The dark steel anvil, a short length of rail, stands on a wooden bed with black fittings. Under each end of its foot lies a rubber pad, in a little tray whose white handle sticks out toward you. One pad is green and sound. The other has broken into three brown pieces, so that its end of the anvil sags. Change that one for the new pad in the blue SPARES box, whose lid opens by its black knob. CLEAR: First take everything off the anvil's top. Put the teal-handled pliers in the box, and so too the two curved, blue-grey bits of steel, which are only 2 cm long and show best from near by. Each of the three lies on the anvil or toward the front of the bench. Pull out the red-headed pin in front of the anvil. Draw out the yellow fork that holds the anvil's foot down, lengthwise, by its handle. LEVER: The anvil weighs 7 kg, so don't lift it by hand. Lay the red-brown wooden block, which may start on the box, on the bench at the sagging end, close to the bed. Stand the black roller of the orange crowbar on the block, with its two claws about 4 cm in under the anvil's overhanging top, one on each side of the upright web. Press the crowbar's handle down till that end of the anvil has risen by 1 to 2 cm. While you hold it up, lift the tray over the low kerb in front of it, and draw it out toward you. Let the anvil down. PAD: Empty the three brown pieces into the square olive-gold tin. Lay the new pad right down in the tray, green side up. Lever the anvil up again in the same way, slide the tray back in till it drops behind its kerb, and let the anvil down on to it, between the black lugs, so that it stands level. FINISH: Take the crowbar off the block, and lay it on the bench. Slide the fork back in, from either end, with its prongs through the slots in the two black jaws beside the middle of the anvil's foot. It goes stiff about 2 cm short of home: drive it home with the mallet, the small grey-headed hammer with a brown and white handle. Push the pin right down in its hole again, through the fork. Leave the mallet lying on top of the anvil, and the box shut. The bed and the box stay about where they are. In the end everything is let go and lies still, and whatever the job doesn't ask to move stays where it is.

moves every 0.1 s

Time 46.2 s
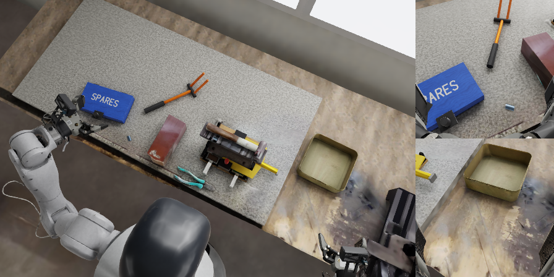C573 R605766256505528596600504494121e556805168 L406759357572528563565502424121e364802265

R488501513496495498460 L493514501498495501460
R475502526493490496460 L485528502495490503460
R460503541489484493460e529464484 L477545502492484504460e501506461
R453503549486480492460e541447483 L472555502491480506471e501504453
R449509551483479491468 L469563500489480507482
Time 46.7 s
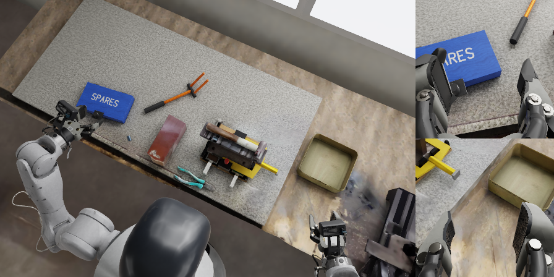C573 R589767273487542590599496517057e567790165 L395778359552540576582500443064e366805253

R450508551483479491482 L471561500490480506493
R451506551484479491495 L475553500492482505500e511505470
R455506548484481490500 L480546500493485504500e507501475
R476507527488489492500 L489527499495492502500
R473509530487488491500 L495517499497496501500
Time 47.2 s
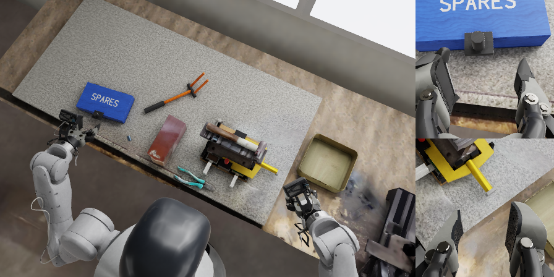C573 R568768295467561572588492547046e583744174 L384799360528552581594501466060e371807241

R461509543485483492500 L493516500497495501500
R453512550482480489500 L496513500498496501500
R450512554483479489500 L499505500
R449511554484479489500
R451510554485479490500
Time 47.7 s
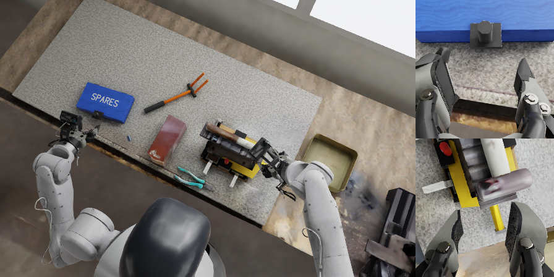C573 R546770319459582539566497575046e572709213 L383803360524554581595502470060e372807240

R454508549487481492500 Le495497498
R458507545488484493500e460514580 Le495496498
R469506534492488494500e470520559
R475504526495491497500
R488503513497496499500
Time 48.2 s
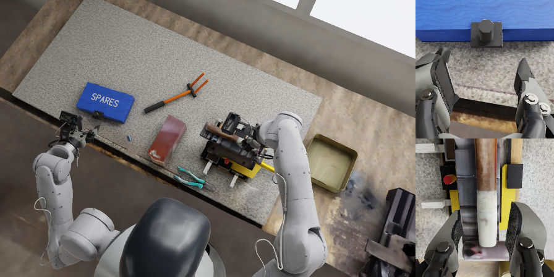C573 R530772335461591516547505588046e556712243 L382803360524554581595502470060e371807240

R495501506
hold
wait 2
R500510500 L503505509500501500492
R501519499500501500500 L506510518500502500492
R501524498 L506513521499501500494
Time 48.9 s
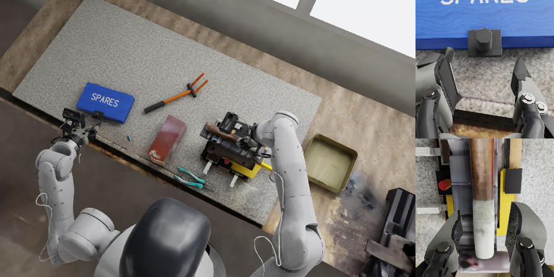C573 R530776336461591517547504588046e556714245 L384805364526554580595502469053e370807243

R501521498e515516500 L506512519
R501518498e515517500 L505509516
R498515499 L504509513
R499509499 L501505508
R499503499 L500502503
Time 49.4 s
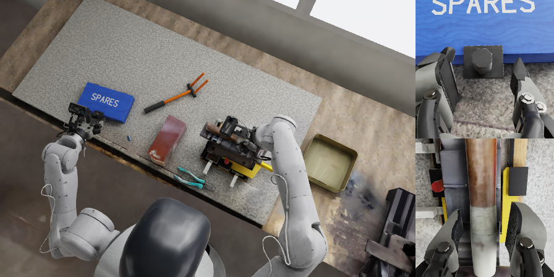C573 R530783336461591516548505588046e560719245 L386809370526554580595502468052e370807248

hold
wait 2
L499501500500500500495
L499501500500500500495
L499501500500500500495
L499501500500500500495
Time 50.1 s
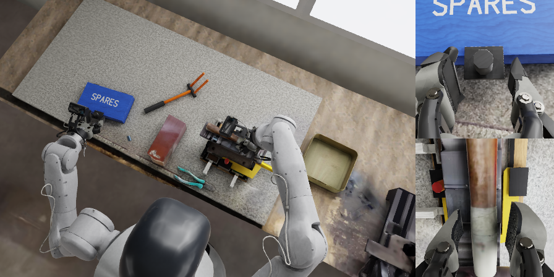C573 R530783336461591516548505588046e560719245 L386809371526554580595502468046e370807248

L499501500500500500495
L499500500500500500495
L500500500500500500495
L500500500500500500495
L500500500500500500495
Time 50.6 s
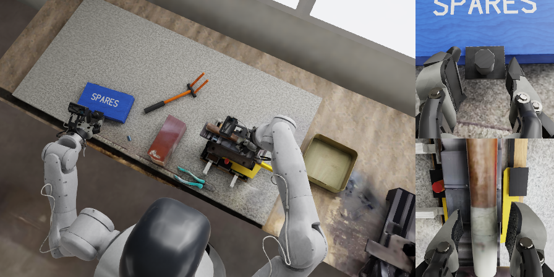C573 R530783336461591516548505588046e560719245 L386809371526554580595502468043e370807248

L500500500500500500495
L500491500497500500509
L501482501495500501500
L501472505495501503500
L503470507494501503500
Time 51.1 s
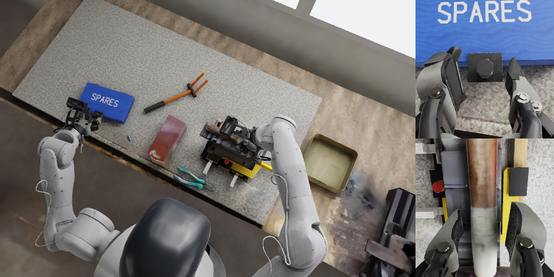C573 R530783336461591516548505588046e560719245 L386802371525561575595501468042e365804254

L502475507495500502500
L502482506497500502500e475475514
L502492503e480481504
hold
hold
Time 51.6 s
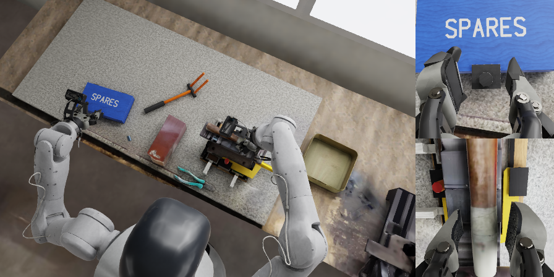C573 R530783336461591516548505588046e560719245 L387796373523564573595502468042e359798260

hold
hold
L499510496504500498514
L497519492509500496510
L496526490508500496505
L497524493506500498500
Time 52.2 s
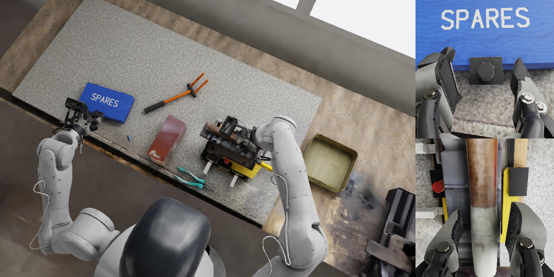C573 R530783336461591516548505588046e560719245 L386803371526555579595502468052e363803251

L499520497
L500518498
L500510500
L500504500
hold
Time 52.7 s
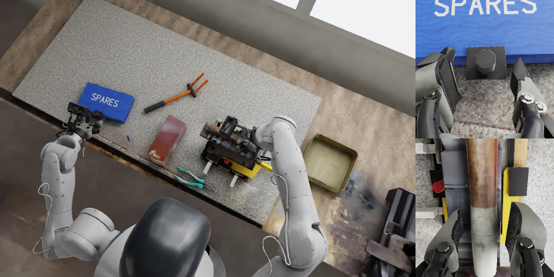C573 R530783336461591516548505588046e560719245 L386809371526554580595502468052e366804247

hold
hold
R500500500500500500460 L500500500500500500484
R500500500500500500460 L501500500500500500484
R500500500500500500468 L501500500500500500490
R500500500500500500473 L500500500500500500494
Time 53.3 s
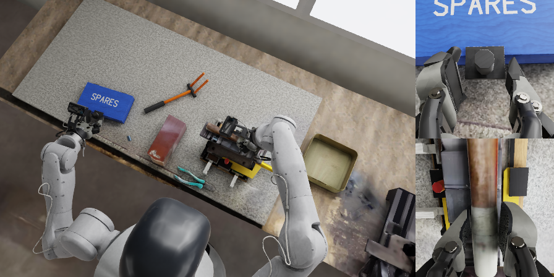C573 R530783336461591516548505588028e560719245 L386809371526554580595502468042e365803249

R500500500500500500473 L500500500500500500495
R500500500500500500473 L500499500500500500495
R501491500 L501488501492500502506
R501482500 L502477502484500505500
R508478498 L503465508481501508500
R514480495e510501491 L504461511480501508500
R517485494e514505490 L505460516483501507500e464429557
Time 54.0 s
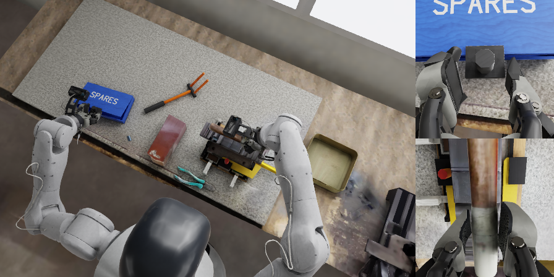C573 R534776334462591515547505588028e561718243 L387797373520578559595499468042e354789269

R514489495 L506462519486501506500e470421547
R509495497 L503474517490500506500
R503497499 L502480515493500504500
R499498500 L501489509496500502500e496467512
R499498500 L500495504e497483503
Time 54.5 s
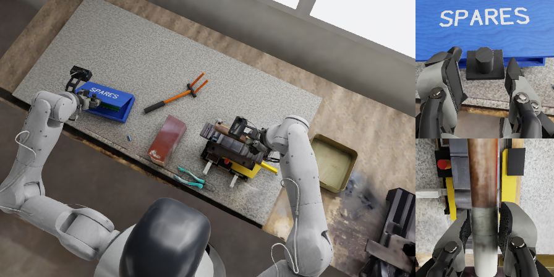C573 R537775332461591516548505588028e564719242 L389787379516587547594501467041e346763284

R499498501
R500498501
R500498501
R500498501
R500498501
R500498501
R500498501
R500498501
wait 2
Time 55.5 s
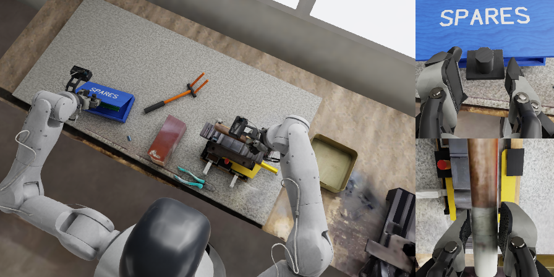C573 R537775332461591516548505588028e565718240 L389787379515587547594501467041e346760284

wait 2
R511500490 L502493508496500501500
R523500481 L505485516493500502500
R534504463 L506481523494500503500
R536509449 L506482525495500503500
R536511442500502501490e538514441 L506487527496500503500
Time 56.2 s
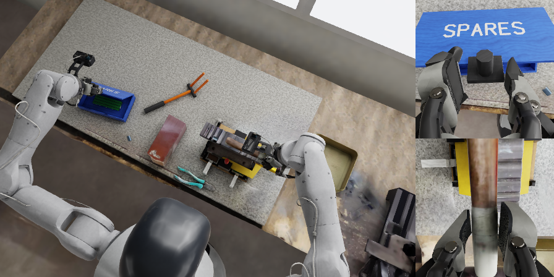C573 R549776317462591516547504588028e574719227 L392779389515591539594499467039e350737292

R535510442e533519440 L507490528498500503500
R535513445500504501490 L507495528498500502500
R500500500500500500490 L500500500500500500500
R500500500500500500490 L500500500
R497500495 L505500502
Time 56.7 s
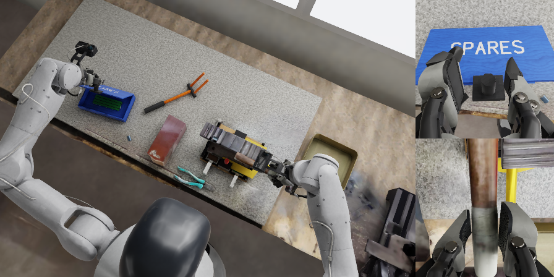C573 R556778305461591517549504587028e581723214 L394777396513591538595500468039e357726297

R509505490 L503498504
R500502498
R499502499
hold
hold
R510507489 L498494488497500501518
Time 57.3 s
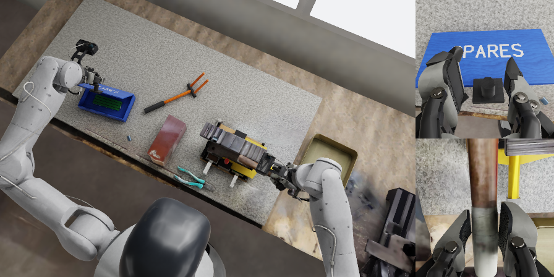C573 R558779303462591518549504587028e583725210 L394777395513592538595500468041e357726297

R520512479 L495487476495500502518
R535524470500502500490 L492493469498499501512
R543533466500504500490 L491505465499500500500
R544539465499510502490 L493518464
R540540467500514503490e507538460 L494521467
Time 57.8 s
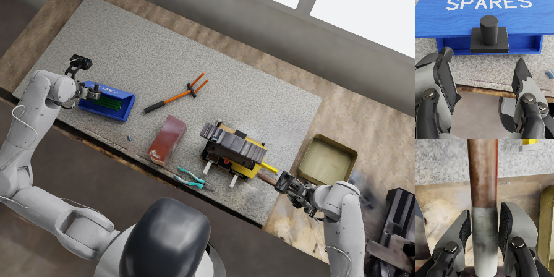C573 R577792289464591521556503582028e588740196 L389779380510594533595501468056e349739290

R540541468499519502490 L500527484
R540541468499522502490 L496535495e493516489
R541545469499526501490 L502536507e499498498
R541547470499529501490 L506529517
R527539477499520502490 L505512520
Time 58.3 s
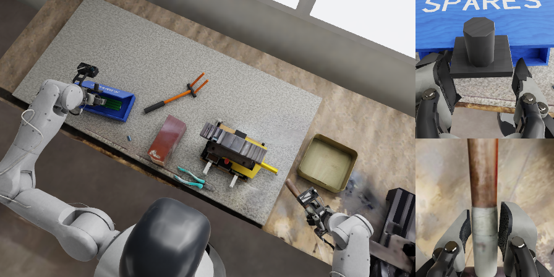C573 R597812275475591534585504552028e587751178 L391792382512593534595500468056e348744290

R514531484499511502490 L506494523
R505523494499505501490 L508487528
R501521496 L508489528
R499518498 L507493526
R499518498 L506496525e520488519
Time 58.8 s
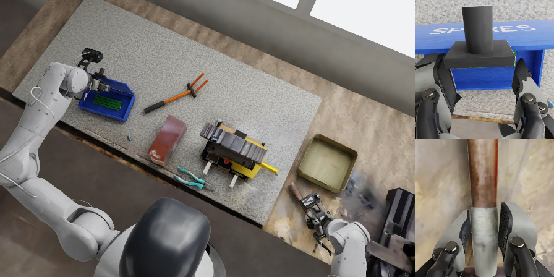C573 R600822272477591536589505546028e586753176 L395788395512593534595500467056e357733300

R500511498 L505499521e517493516
R500506498 L506500518
R500503499 L505500516
R499503499 L505501515
R499502498 L503501509
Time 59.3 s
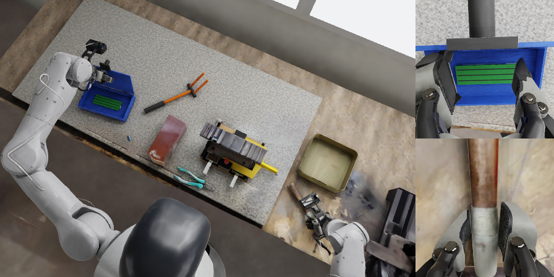C573 R600824272477591535589505546028e586753176 L397788403511593534595500468056e364731306

R499502498 L501500503
R499503498
R499503498
R499502498
R499503498
R499503498
R499502498
R499503498
R499503498
R499503498
R499503498
R499502498
R499502498
R499502499
R499502499
R499502498
R499502498
R499502499
R499502499
R499502498
R500502498
R499502499
R499502499
R500502498
R500502498500500500518 L501501484500500500484
R499502499500500500518 L501501468500501500484
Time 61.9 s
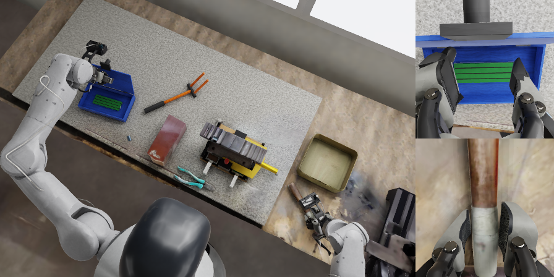C573 R600824272477591536589505546036e586753176 L397788400511593534595501468046e362732304

R499502499499500500516 L511511452498512502490
L520519444496522503500
R499488499 L525524441494526504500
R500474499 L524524442494526504500
R492466512505496500500 L525525442494527504500
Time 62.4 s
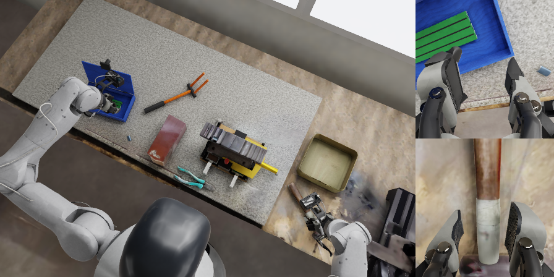C573 R599818272476591535588505546045e586752176 L408798371516597520575502434041e351740294

R484467522509491499500 L525526442495527504500
R471476535513485500500 L522523448495524504500
R462482545516481500500 L519521453495521504500
R457487546515479499500 L513516466497515503500
R457489545515478499500 L509512476498511502500
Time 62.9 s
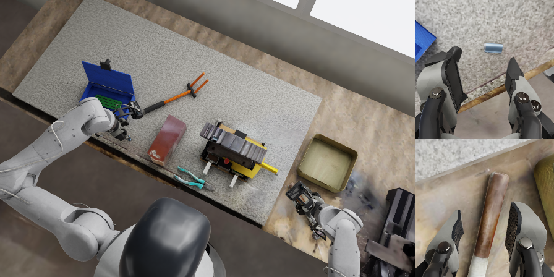C573 R583807292465580548571489569045e588750183 L417807349515598508546500411041e349744291

R457489546515478500500 L504507488498505501500
R459490545515479500500e504488537 L501503495
R463491540513482500500e502487535
R470493533510485499500
R479494525508489499500
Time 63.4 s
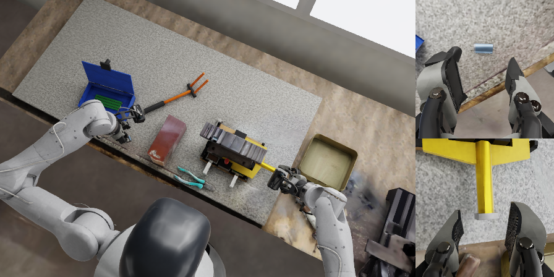C573 R565801312448568553546470584045e589746198 L418808347515599506543499410041e349744291

R484497518505492500500
R492499509502496500500e499494511
R497500503e499493504
hold
hold
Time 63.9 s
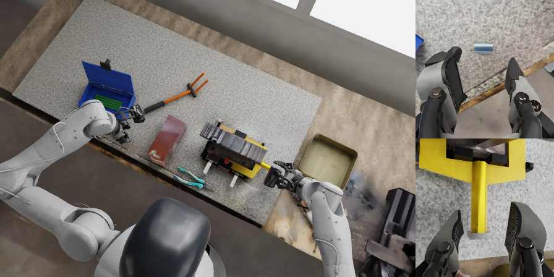C573 R562801316446566552542468585045e589745202 L418808347515599506544499410041e349744291

hold
hold
L501511500
L501521500
L500520499
L500513500
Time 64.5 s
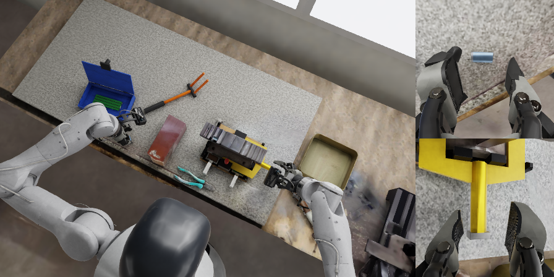C573 R562801316446566552542468585045e589744202 L418814347515599506544499410041e349744291

L501509501
L500510501
L499506502
L499502502
hold
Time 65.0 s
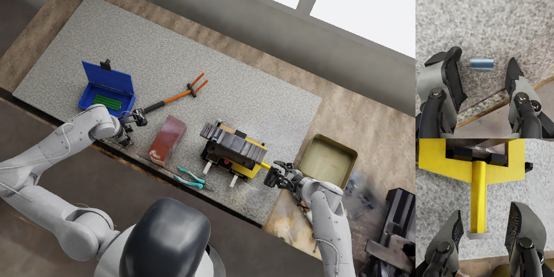C573 R562801316446566552542468585045e589744202 L418817347515599506544499410041e349744292

hold
hold
hold
hold
hold
L500501500
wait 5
L500501499500500500460
L500501499500500500460
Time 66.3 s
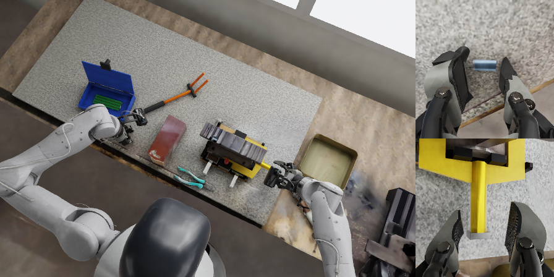C573 R562801316446566552542468585045e589744202 L418817348515599507544500410024e349744292

L500501499500500500473
L500501498500500500481
L500501498500500500481
L500501498499500500481
hold
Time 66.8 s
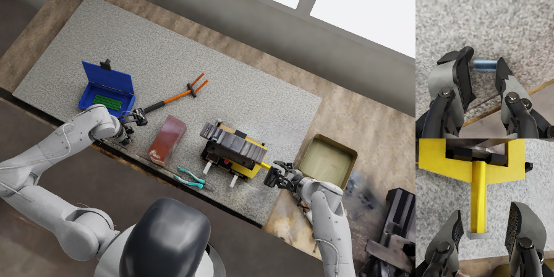C573 R562801316446566552542468585045e589744202 L418817348515599507543500410020e349744292

hold
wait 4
L499488499500499500490
L499475500
L494474512503487497490
L487481521505476496490
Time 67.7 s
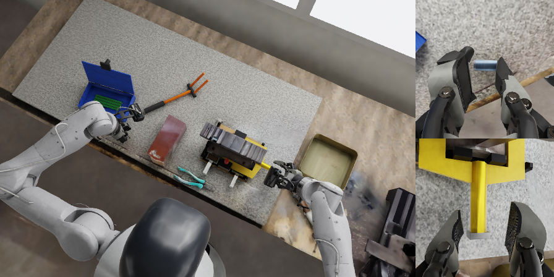C573 R562801316446566552542468585045e589744202 L416811350515598510554500416020e348745290

L481489524505471496490
L481490525506470496490
L481492525506470496490
L481491525506470495490
L480491525506470495490
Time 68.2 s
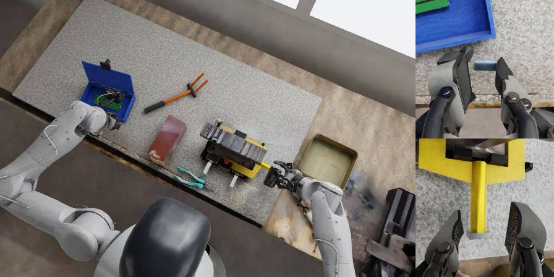C573 R562801316446566552542468585045e589744202 L406807363511596527590502457020e346749287

L480491525506470496490
L480492525506471496490
L481492524506472496490
L482493522505473496490
L483494521504474497490
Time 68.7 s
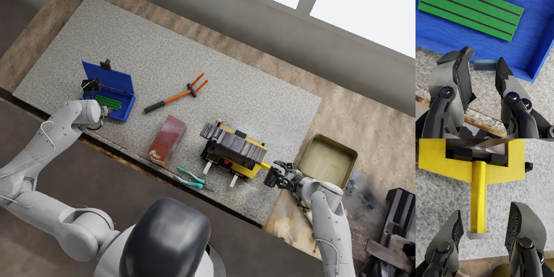C573 R562801316446566552542468585045e589744202 L395804376499592539600497509020e346748287

L484495520504476497490
L485495519504477497490
L475497527503478491490
L482498520501487493490
L490500507500495498490
